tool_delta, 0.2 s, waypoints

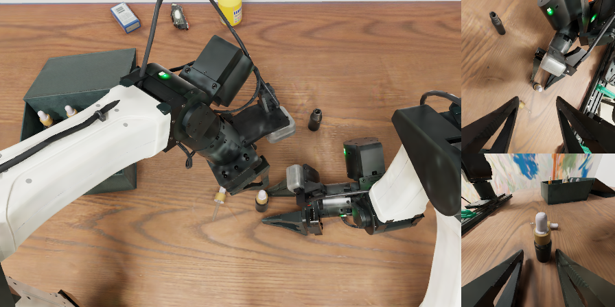R 35 690 231, -97 26 2, 4 7 100, 49. L 7 568 251, 46 89 0, 41 -21 -89, 56. Camera 711, -5 90 44, 100 5 0

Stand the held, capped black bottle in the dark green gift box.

R515502447480502499501 L488495513537487436501
